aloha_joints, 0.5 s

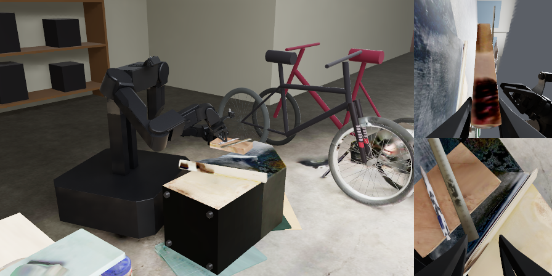R joints -60 26 72 -103 -58 -35 72, 481 -39 177, 39 27 -88, 57 -82 0, 39. L joints -4 -6 -1 101 96 7 -37, 421 115 108, 78 -63 1, -1 0 100, 31. Camera 982 -1671 802, -32 88 -34, 94 34 0
[-0.073, -0.099, -0.018, 1.767, 1.669, 0.116, -0.643, 0.31, -1.054, 0.451, 1.259, -1.794, -1.019, -0.612, 1.264, 0.39]

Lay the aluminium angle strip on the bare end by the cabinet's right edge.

[-0.057, -0.162, 0.093, 1.706, 1.738, 0.100, -0.661, 0.00, -1.065, 0.485, 1.309, -1.835, -1.013, -0.766, 1.237, 0.40]
